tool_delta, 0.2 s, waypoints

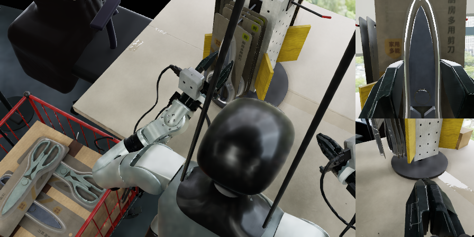R 313 699 372, -42 17 89, 90 1 43, 0. L 99 621 528, 62 -43 65, 73 2 -68, 37. Camera 870, 0 86 52, 100 0 0

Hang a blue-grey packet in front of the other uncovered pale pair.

R500500500501499500500 L503505494500501498463
